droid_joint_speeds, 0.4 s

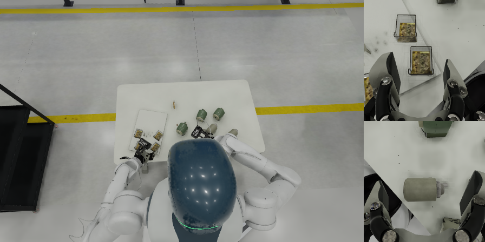R joints -55 -41 33 -115 -38 1 51, 396 -74 118, 38 52 -77, 81 -59 0, 107. L joints 116 -54 -86 -113 64 -19 -17, 361 211 75, 70 -50 -50, -58 -81 0, 67. Camera -5 60 1298, 41 -3 -91, -3 -100 2

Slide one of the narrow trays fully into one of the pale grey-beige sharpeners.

[-0.05, 0.10, 0.02, -0.09, 0.01, 0.01, -0.03, 0.15, 0.00, 0.00, 0.00, 0.00, 0.00, 0.00, 0.00, 0.48]
